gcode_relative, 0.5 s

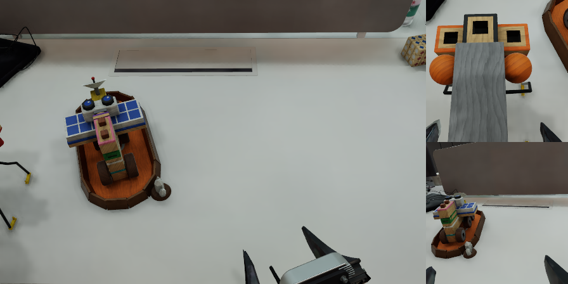R 203 -77 200, 94 35 0, 35 -94 1, 87. L 375 466 169, 68 -2 -74, -1 -100 1, 78. Camera -1 3 698, 61 1 -79, 0 -100 -2

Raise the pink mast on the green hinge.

T1 G91 G1 X0.0 Y0.0 Z0.0 A0.0 B0.0 C0.0 S87.4
T2 G91 G1 X-2.6 Y-44.2 Z52.3 A-5.8 B6.6 C1.7 S55.0
